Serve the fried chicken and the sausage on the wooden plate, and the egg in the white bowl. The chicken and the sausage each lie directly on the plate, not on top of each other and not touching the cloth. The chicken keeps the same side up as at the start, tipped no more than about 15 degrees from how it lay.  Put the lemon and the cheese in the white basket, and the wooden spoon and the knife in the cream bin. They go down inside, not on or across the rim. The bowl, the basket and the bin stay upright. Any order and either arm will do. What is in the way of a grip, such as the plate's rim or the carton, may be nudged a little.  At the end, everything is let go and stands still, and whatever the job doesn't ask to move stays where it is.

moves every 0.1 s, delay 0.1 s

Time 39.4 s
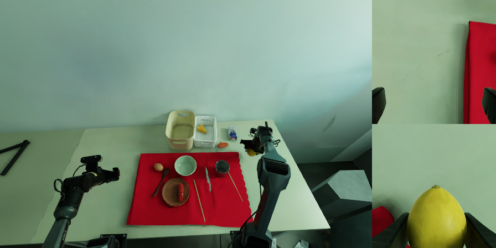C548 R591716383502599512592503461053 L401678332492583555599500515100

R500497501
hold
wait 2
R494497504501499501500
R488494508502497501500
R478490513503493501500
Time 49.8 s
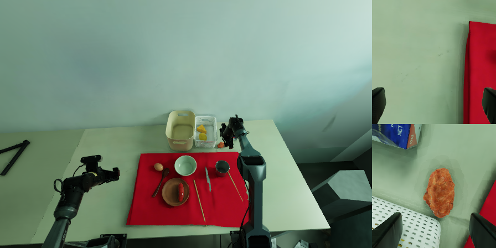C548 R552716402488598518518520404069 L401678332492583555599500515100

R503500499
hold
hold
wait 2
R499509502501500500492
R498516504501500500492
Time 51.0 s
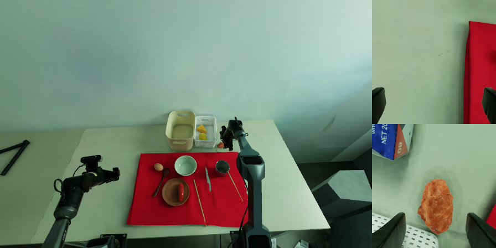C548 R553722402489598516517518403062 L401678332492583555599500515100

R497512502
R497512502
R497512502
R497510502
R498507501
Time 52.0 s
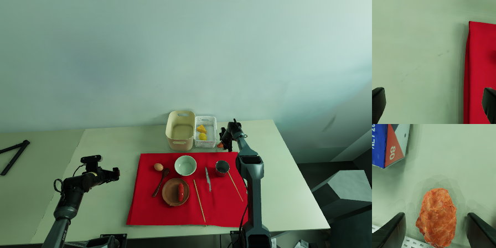C548 R553727403489598517517519403062 L401678332492583555599500515100

R499502499
hold
hold
hold
hold
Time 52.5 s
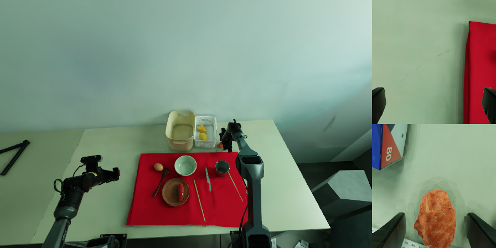C548 R553728403489598517516518403062 L401678332492583555599500515100

R499499500500499499494
R499499500500499499494
R499499500500500500488
R500499501500500500488
R501499501500500500488
R501499501500500500488
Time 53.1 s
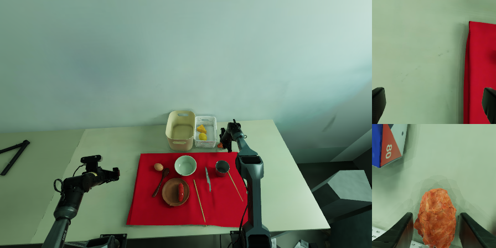C548 R553728403489598517517518403045 L401678332492583555599500515100

R500499500500500500488
R500499500500500500488
R501500500500500500494
R500500500500500500494
R500489498500500500494
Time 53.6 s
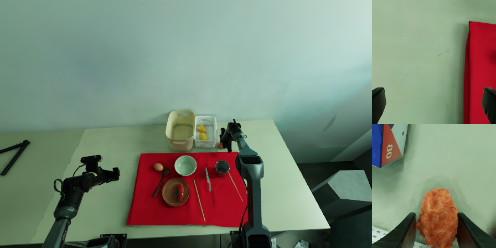C548 R553728403489598517517519403041 L401678332492583555599500515100

R500478495500500500504
R501468494
R501460493
R500470496
R501482498
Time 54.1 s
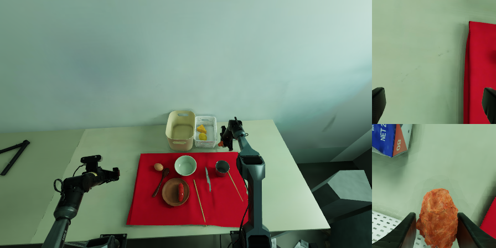C548 R553720402489598516517518403041 L401678332492583555599500515100

R501491499
R501494499
R501494499
R501494499
R501495500
R500497499
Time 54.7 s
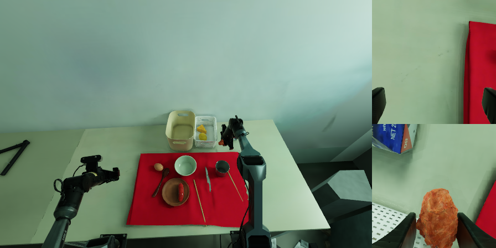C548 R553717401489598517518519403041 L401678332492583555599500515100

hold
hold
hold
R500502499
hold
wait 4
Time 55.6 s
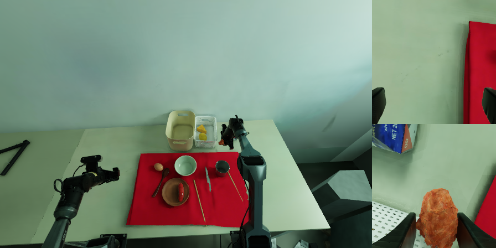C548 R553716401489598517517519403041 L401678332492583555599500515100

R500492499501500500500
R500484498502499500500
R500477489502495500500
R500473481502492501500
R497476471501487501500
R494480466500483502500
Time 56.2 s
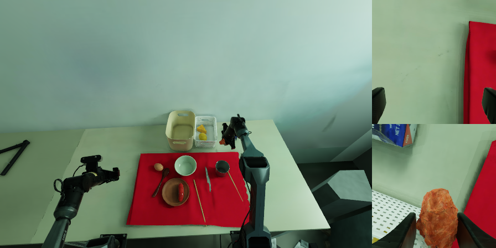C548 R553709397489598518522520405041 L401678332492583555599500515100

R488485465499482503500
R482488466500482503500
R475492468500482503500
R471494471500482502500
R464496476501483502500
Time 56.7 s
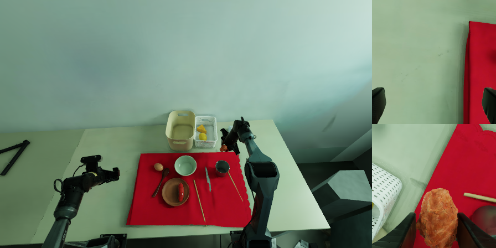C548 R549703381483598511543518411041 L401678332492583555599500515100

R462498478502484501500
R461499479502485501500
R460500481502486500500
R460501482502486500500
R460501482502486500500
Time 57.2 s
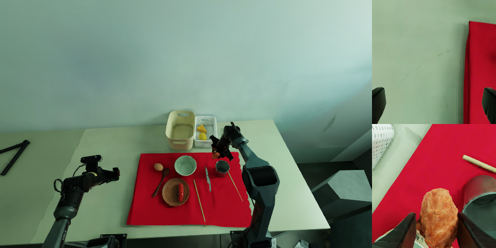C548 R534703370481598507561517422041 L401678332492583555599500515100

R460502482502486500500
R460502482502486500500
R461502482502486499500
R462502482503486499500
R462502481503486499500
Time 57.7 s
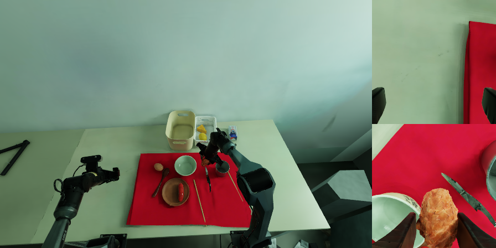C548 R518704360481598503574517435041 L401678332492583555599500515100

R462502481503486500500
R462502482502486500500
R462502482502486500500
R462502482502485500500
R461503482502485500500
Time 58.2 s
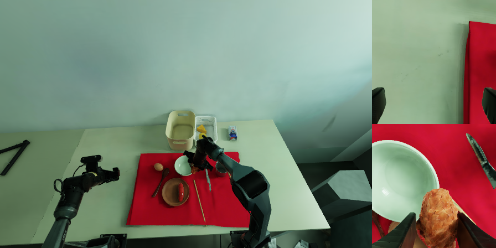C548 R503704351482598501586516451041 L401678332492583555599500515100

R460504482502485501500
R459505483501485501500
R459507484501484501500
R459508483501484501500
R460511481500485501500
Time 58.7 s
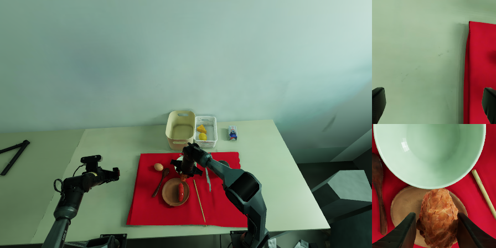C548 R489705341482598498594517470041 L401678332492583555599500515100

R461513480500485502500
R463518480500486502500
R465521482500487502500
R473516489500491502500
R478517492500493502500
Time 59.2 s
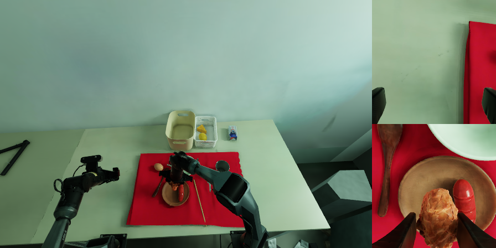C548 R476711332483598494598516488041 L401678332492583555599500515100

R480518493501494503500
R482519494501495503500
R484518494500496502500
R489518494499497501500
R492517496
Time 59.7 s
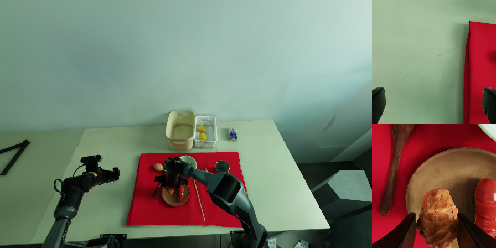C548 R471716330482598494598517495041 L401678332492583555599500515100

R493516497
R494515498
R494515497
R494515497
R494514497
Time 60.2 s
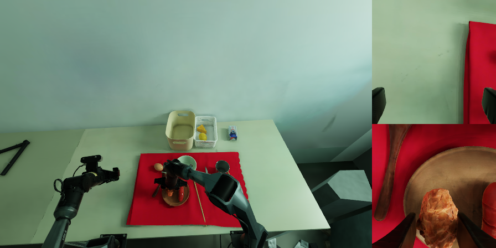C548 R470720329482598494598517495041 L401678332492583555599500515100

R495511498
R496509498
R496507498
R496507498
R496506498
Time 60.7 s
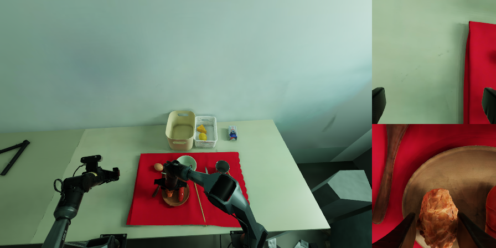C548 R470722329482598494598517496041 L401678332492583555599500515100

R496506498
R497505499
R498503499
hold
hold
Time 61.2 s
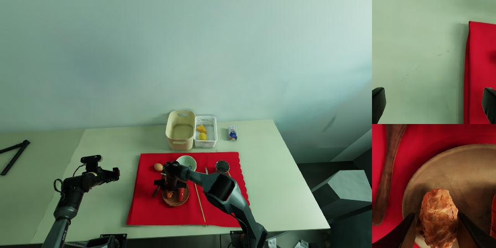C548 R469724328482598493598518496041 L401678332492583555599500515100

hold
hold
R500500500500499500517
R500500500500499500517
R500500500500500500511
hold
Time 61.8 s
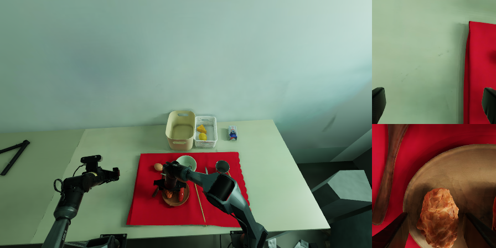C548 R469724328482598493598518497056 L401678332492583555599500515100

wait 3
R501493501
R502485501
R508476505
R512466510501500500500
R519463518503499499500
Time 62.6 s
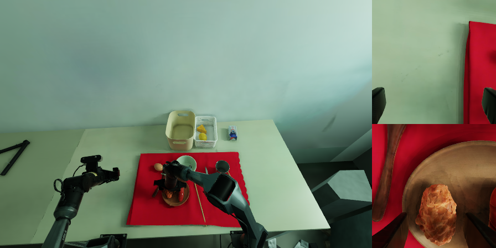C548 R470722328482598492598518497057 L401678332492583555599500515100

R525466523503499499500
R530471526504498498500
R533474527504498498500
R534477527505498497500
R534479528505498497500
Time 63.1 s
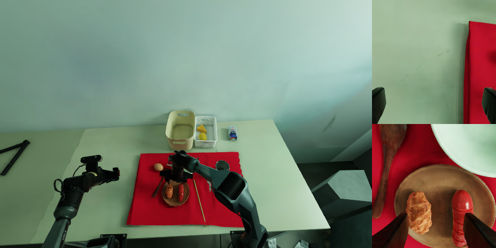C548 R479712336484598494599516497057 L401678332492583555599500515100

R534481528505497496500
R535483529506497496500
R535485529506497495500
R535486530506497495500
R535488530506497495500
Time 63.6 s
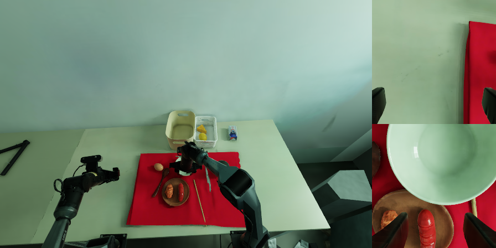C548 R491708347489599498599511500057 L401678332492583555599500515100

R536490530506497495500
R536492530505498495500
R536494530505498495500
R536497530504498495500
R536501529503497495500
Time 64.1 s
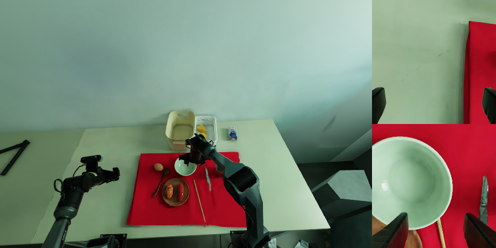C548 R504706359493600505600507502057 L401678332492583555599500515100

R535505528503497495500
R534507527503498495500
R524505519502498496500
R520507517502499497500
R516509516502499498500
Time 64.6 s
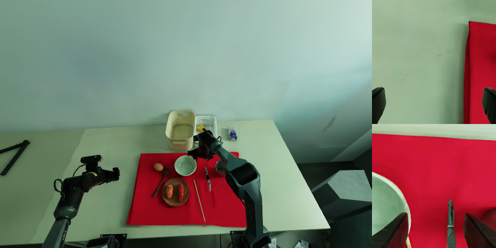C548 R516710367498600505600502504057 L401678332492583555599500515100

R515509516503499498500
R514508515503499498500
R510507512503499499500
R508507510
R507507508
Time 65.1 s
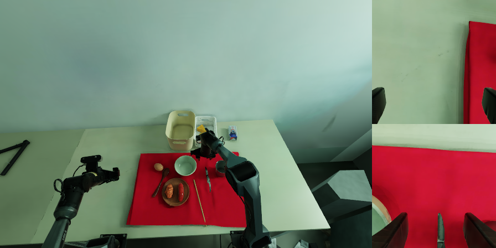C548 R519715371499600506600501505057 L401678332492583555599500515100

R507507505
R506508504
R506509504
R506507504
R506504503
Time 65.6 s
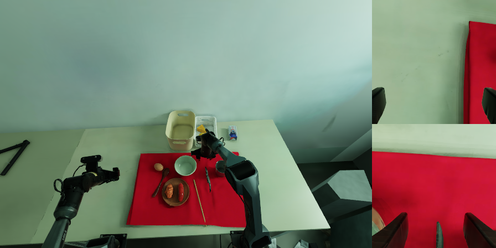C548 R520718373498600507600501505057 L401678332492583555599500515100

R506501502
R506500502
R505500502
R505499503
R504499502
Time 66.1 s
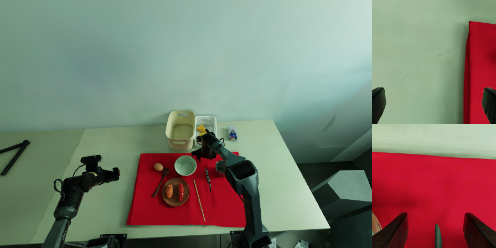C548 R520719373499600507600501505057 L401678332492583555599500515100

R503499502
R502499501
hold
hold
hold
R500509500500500499468
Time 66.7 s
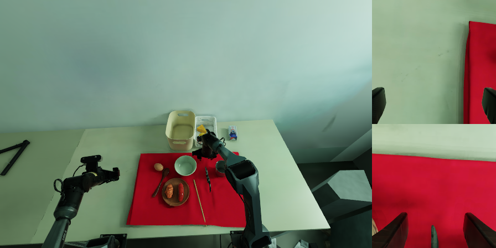C548 R521719373499600508600500505057 L401678332492583555599500515100

R500517501500500499468
R500522500500500500481
R500518499
R500515499
R500513500
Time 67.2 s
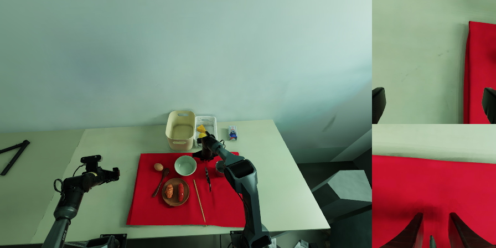C548 R522724373500600508600500506025 L401678332492583555599500515100

R500513500
R500513499
R500512499
R500511499
R500511499
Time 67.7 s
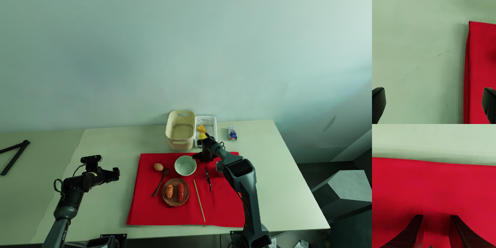C548 R522728374500600509600500506025 L401678332492583555599500515100

R500509499
R500506499
R500506499
R500506498
R500505498
R500505498
R500505499
R500504499
R500504499
R500504499
R500503499
R500503499
R500503499
R500503499
R500503499
R500503499
R500503499
R500503499
R500503499
R500503499499500499474
R500503499499500499474
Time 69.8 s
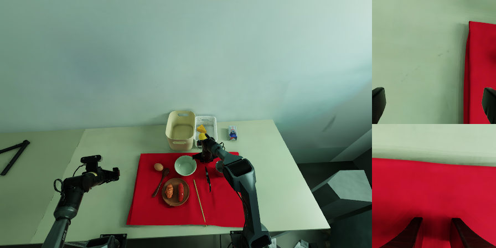C548 R521729374499600509600500506019 L401678332492583555599500515100

R503503498499501499488
R505503498498501499490
R505503498498501499490
R505503498498501499490
R504490498
R505477498
R505466497
R504455498
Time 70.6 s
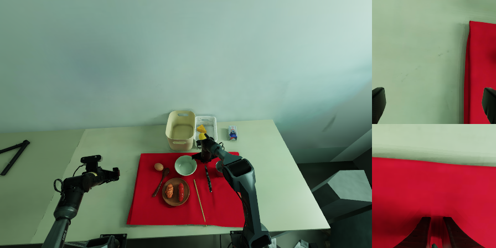C548 R521729373500600508600500506010 L401678332492583555599500515100

R500458501
R498464504504500501490
R498472505504500501490
R497476504504499501490
R497476504504499501490
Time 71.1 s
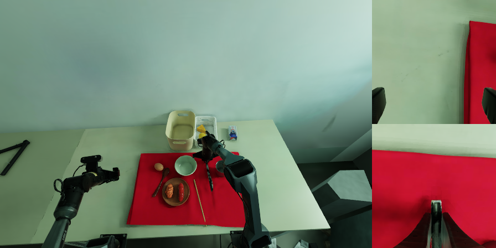C548 R522724372501600505600499505010 L401678332492583555599500515100

R497476504504499501490
R497480504503499501490
R498487503
R499494501
hold
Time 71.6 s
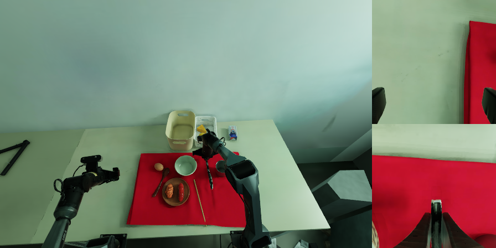C548 R522719374500600508600499505010 L401678332492583555599500515100

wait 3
R499494505502502502490
R499489511504503504490
R496479519507506507490
R495473525508509510490
R493468528509512511490
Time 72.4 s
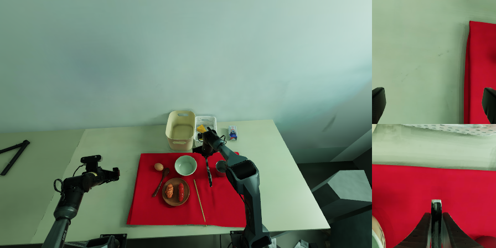C548 R521714377497599512600502503010 L401678332492583555599500515100

R493467529509513512490
R492467528509514512490
R492467527508514513490
R491467527508514513490
R491468526508514513490
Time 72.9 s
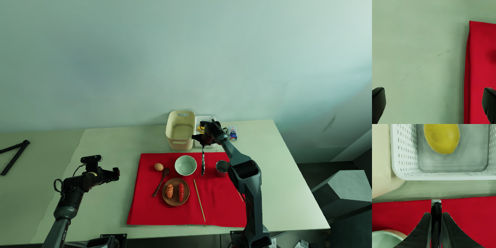C548 R518700389486595527598518489010 L401678332492583555599500515100

R491469526508514513490
R492471526508514513490
R492472528508513513490
R493473529508513513490
R493473530509513513490
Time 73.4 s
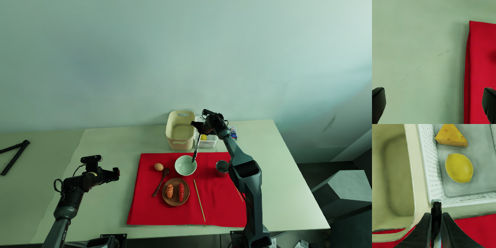C548 R514685400477588542590535476010 L401678332492583555599500515100

R493473531510512513490
R492473533512511512490
R492473534514511511490
R492475537515509509490
R492476539517508507490
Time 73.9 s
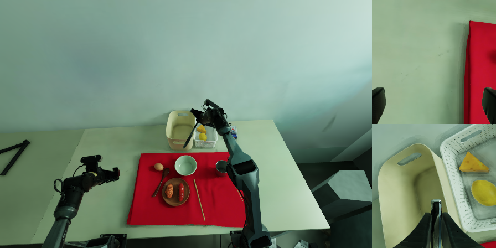C548 R511672411472576559579553469010 L401678332492583555599500515100

R490481541520506504490
R487484542522504501490
R481493540522501496490
R478500537522498491490
R475513529518494486490
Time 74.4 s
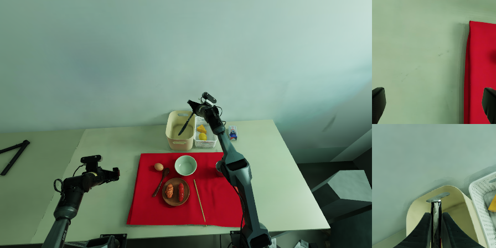C548 R507665426475557578577561480010 L401678332492583555599500515100

R474523522515492483490
R476532514509490480490
R477536509506489479490
R480541503502489479490
R483540500500490481490
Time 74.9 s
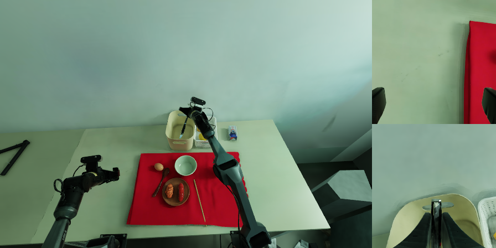C548 R498676432478552583591542498010 L401678332492583555599500515100

R488528500500493487490
R491528500499493489490
R493529499498494489490
R493529498497494489490
R493528497497495491490
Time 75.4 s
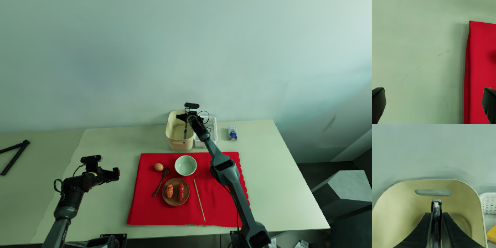C548 R495685431479556580596526507010 L401678332492583555599500515100

R494525499498496493490
R495520501499497495490
R496518502499497496490
R496517502499497496490
R496515501500498497490
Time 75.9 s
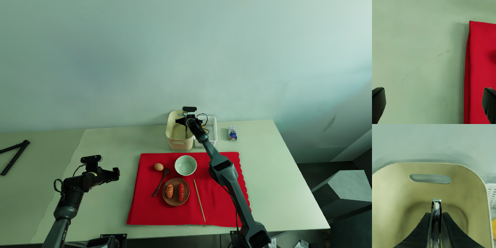C548 R494692430481560577598518510010 L401678332492583555599500515100

R496514501500498498490
R495513501
R495509502
R495508502
R496508502
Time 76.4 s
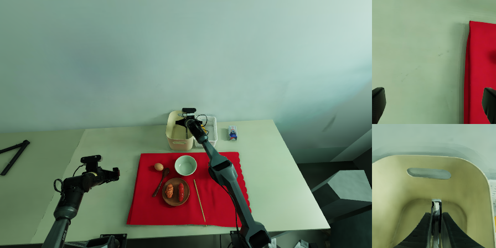C548 R493695430482562577598516511010 L401678332492583555599500515100

R496506502
R496505502
R497505501
R497504501
R499503500
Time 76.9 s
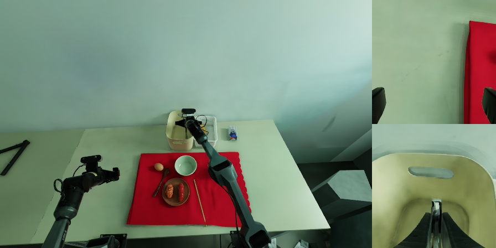C548 R493696431481561577598516512010 L401678332492583555599500515100

hold
hold
hold
hold
hold
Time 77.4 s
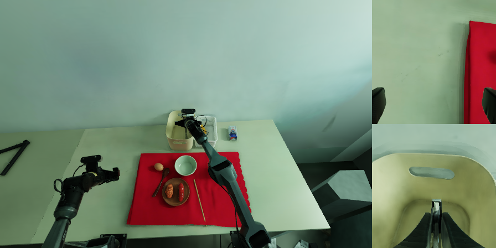C548 R492696431481560577598516512010 L401678332492583555599500515100

R500501500499500499523 L500500500500500500460
R501501500499500499523 L500501500500500500460
R501500499499500499516 L500501500500500500470
L500500500500500500489
hold
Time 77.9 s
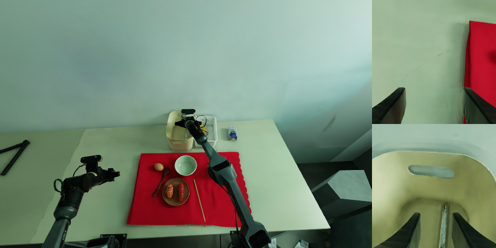C548 R492697431481561577598515512031 L401678332492583555599500515057

hold
R500498500
R499498500
R501491497 L507504499498502500500
R502485493 L514508498497504500500
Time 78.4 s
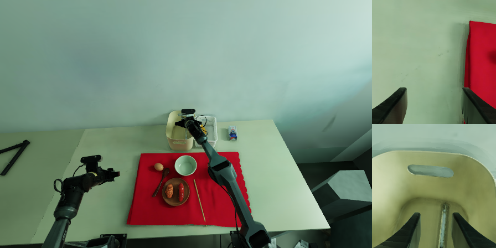C548 R493697431481561577598515512031 L401678332492583555599500515056

R509479484498501500500 L524514496495507500500
R514473478498502500500 L531520493494509500500
R518473473498502500500 L534524491493510500500
R520474472498502500500 L535525491493510500500
R522480470498502500500 L535524492493510501500
